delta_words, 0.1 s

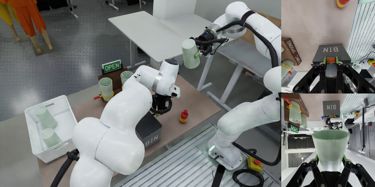R 264 518 804, -74 31 -59, 62 -4 -79, 77. L 96 813 630, -15 98 -11, 57 0 -82, 31. Camera 982, 1 72 70, 100 -1 0

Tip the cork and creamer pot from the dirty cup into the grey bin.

R right 2 down 2 cw 1 close 40 L left 5 down 12 tipnear 2 tipleft 3 close 31
